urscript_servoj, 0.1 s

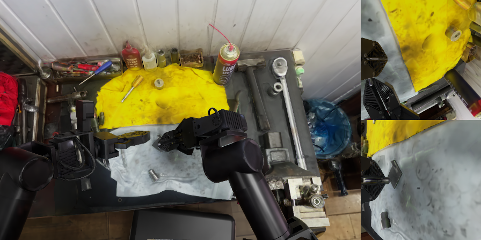R joints -10 -4 33 -102 -136 -25 -84, 324 99 46, -14 66 -74, -98 -21 -1, 6. L joints 18 33 8 -118 60 59 -15, 344 157 43, 42 -69 -58, -29 -71 64, 0. Camera 165 30 836, 29 4 -96, 12 -99 0
servoj([-0.1774, -0.0641, 0.5776, -1.7798, -2.3729, -0.4291, -1.4722]) # right
rq_move(240) # right
servoj([0.3216, 0.5686, 0.1415, -2.0632, 1.0534, 1.0359, -0.2623]) # left
rq_move(255) # left

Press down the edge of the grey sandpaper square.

rq_move(255) # right
servoj([0.2775, 0.5924, 0.0693, -2.0394, 1.1050, 1.0746, -0.1982]) # left
